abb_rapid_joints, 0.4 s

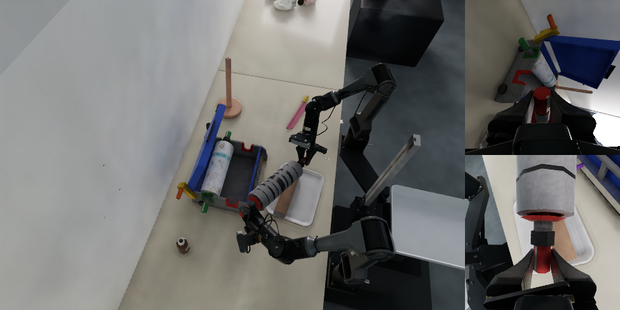R joints 18 84 -42 46 53 -70, 201 -95 125, -7 57 -82, 84 -41 -36, 23. L joints 10 89 -47 -84 48 31, 384 214 202, 64 -61 -48, 29 -38 88, 23. Camera 316 639 1234, 13 -52 -84, -97 -25 0
T_ROB_R: MoveAbsJ [18.0,84.3,-42.1,46.4,52.8,-70.0], vmax, fine, tool0;
T_ROB_R: g_MoveTo 23.0;
T_ROB_L: MoveAbsJ [10.4,88.5,-46.5,-84.4,47.7,31.3], vmax, fine, tool0;
T_ROB_L: g_MoveTo 22.8;

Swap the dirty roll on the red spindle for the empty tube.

T_ROB_R: MoveAbsJ [32.9,74.4,-36.6,27.8,33.2,-46.4], vmax, fine, tool0;
T_ROB_R: g_MoveTo 0.0;
T_ROB_L: MoveAbsJ [5.5,87.3,-54.8,-62.5,42.6,4.2], vmax, fine, tool0;
T_ROB_L: g_MoveTo 0.0;
